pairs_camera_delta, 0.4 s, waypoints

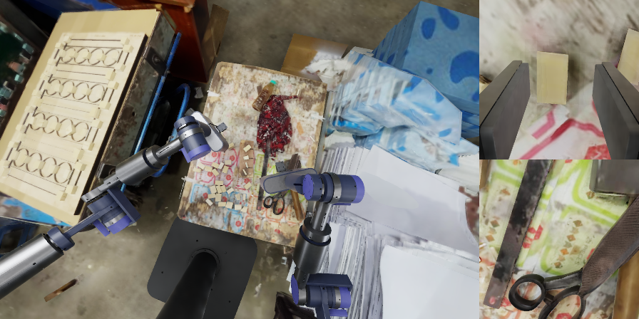R 143 66 684, -3 3 100, 97 -22 3, 90. L -81 -99 774, 20 -2 98, 61 79 -11, 31. Camera 816, 0 -13 -99

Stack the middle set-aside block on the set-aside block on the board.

R: position x=+0 y=+0 z=+0 rotation rx=+0.0 ry=+0.0 rz=-0.1 grip=+1 | L: position x=-8 y=-1 z=+11 rotation rx=-0.2 ry=-0.2 rz=-0.2 grip=-1
